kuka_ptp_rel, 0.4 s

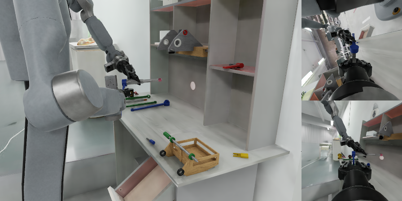R joints -59 49 -36 107 17 12 -1, 317 118 157, 44 90 -9, 90 -43 10, 18. L joints 147 31 -53 -94 52 -10 -52, 396 125 184, 13 -94 -32, 25 34 -91, 15. Camera 25 -881 410, 38 88 -28, 92 -40 0

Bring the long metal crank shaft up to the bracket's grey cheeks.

R: PTP_REL {A1 -0.05, A2 -0.03, A3 -0.03, A4 -0.05, A5 -0.05, A6 0.06, A7 0.02}
R: GRIP(18.7)
L: PTP_REL {A1 -0.17, A2 -0.36, A3 0.22, A4 -0.33, A5 0.11, A6 0.22, A7 0.26}
L: GRIP(0.0)
